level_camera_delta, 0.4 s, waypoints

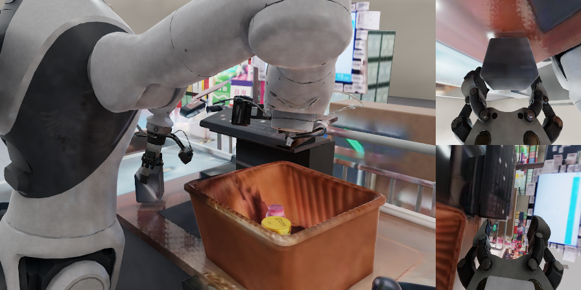R 160 169 911, 8 24 97, 10 -97 23, 82. L -221 401 1078, -26 97 1, -3 0 -100, 95. Camera 483, 0 27 96, 100 1 0

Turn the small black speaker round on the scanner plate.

R500500500500500500501 L499512501500499500459
